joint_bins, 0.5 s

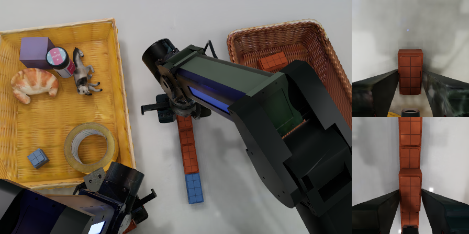R joints 20 148 96 -38 1 27, 407 -89 45, 0 -1 -100, 10 100 -1, 31. L joints -38 135 49 -4 0 -52, 225 89 19, -2 0 -100, -28 96 1, 31. Camera 210 -22 802, 25 -6 -97, -24 -97 0

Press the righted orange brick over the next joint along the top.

128 131 127 132 128 128 0 128 128 128 128 128 128 0
